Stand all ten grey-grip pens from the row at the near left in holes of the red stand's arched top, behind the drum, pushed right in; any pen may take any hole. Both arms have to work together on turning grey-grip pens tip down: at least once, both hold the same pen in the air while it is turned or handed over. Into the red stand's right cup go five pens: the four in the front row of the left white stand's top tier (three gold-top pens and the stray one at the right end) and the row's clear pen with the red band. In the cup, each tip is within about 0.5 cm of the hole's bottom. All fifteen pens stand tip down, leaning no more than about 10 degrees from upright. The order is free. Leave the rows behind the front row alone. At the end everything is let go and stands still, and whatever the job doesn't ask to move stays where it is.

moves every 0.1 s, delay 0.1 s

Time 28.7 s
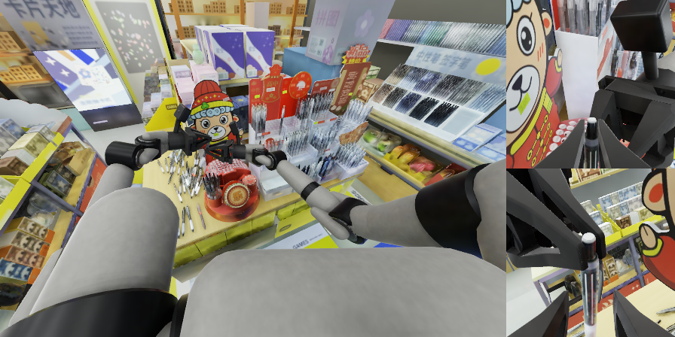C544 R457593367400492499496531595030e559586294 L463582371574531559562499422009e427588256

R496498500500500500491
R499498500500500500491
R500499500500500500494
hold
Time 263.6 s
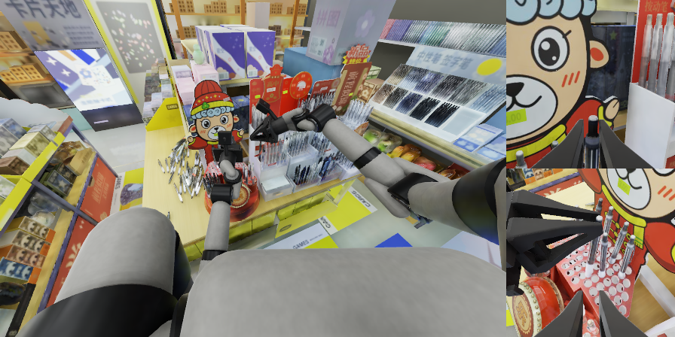C544 R499588379416553511513501599011e586567298 L480590384504487599600500496010e475611251

L504506500
L502509500
L501508499
L500509499e508500497
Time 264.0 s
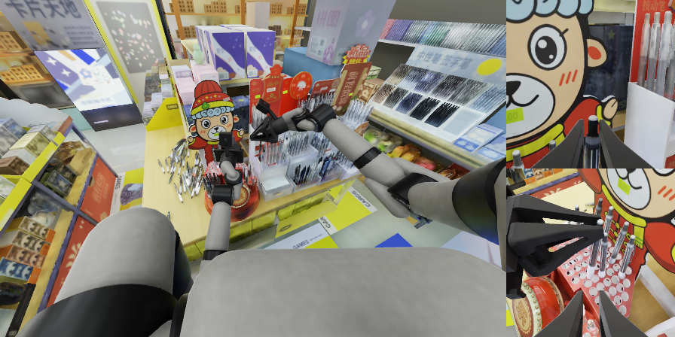C544 R499588379416553511513501599011e586567298 L481591384505486599600500495010e476611251

L500508499e509500497
L500508499
L500509499
L500509499
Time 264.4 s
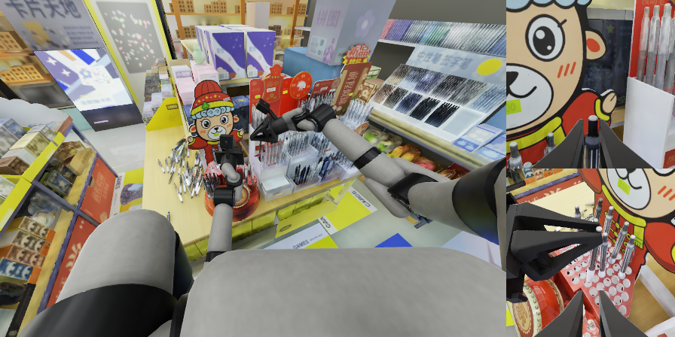C544 R499588379416553511513501599011e586567298 L481593384504486599600500495010e478611250

L500510499
L500509499
L500510499
L500510499
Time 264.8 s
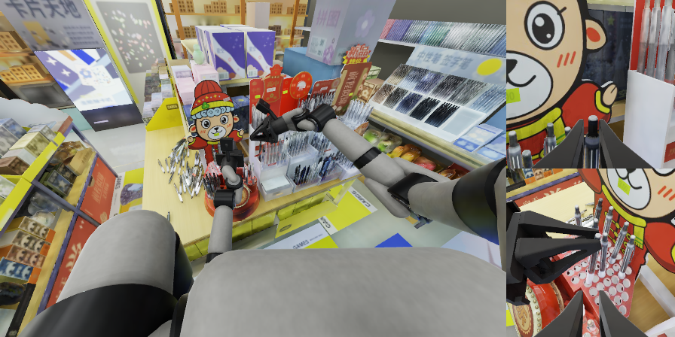C544 R499588379416553511513501599011e586567298 L481596383504486599600500496010e478611250

L500510499
L500509499
L500509499
L500510499
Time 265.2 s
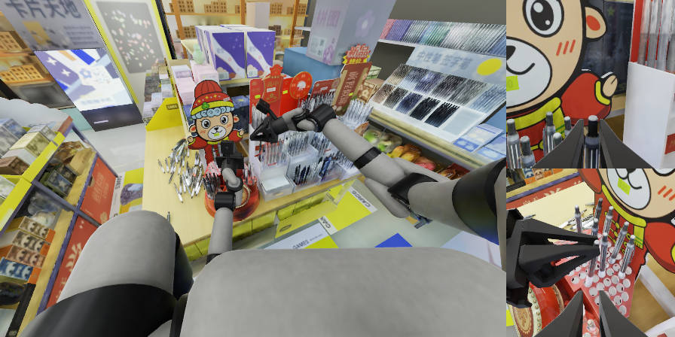C544 R499588379416553511513501599011e586567298 L481598383504486599600500496010e478611249

L500510499
L500510498
L500509498
L500509499
